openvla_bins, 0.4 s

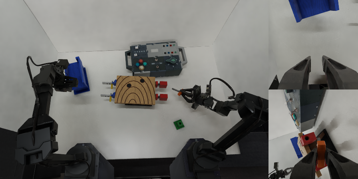R 272 16 969, -71 -35 61, 20 73 65, 12. L -339 5 870, 1 39 92, 100 3 -2, 18. Camera 1017, -1 -39 -92

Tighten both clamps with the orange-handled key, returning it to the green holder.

128 147 116 116 183 136 0 128 128 128 128 128 128 69
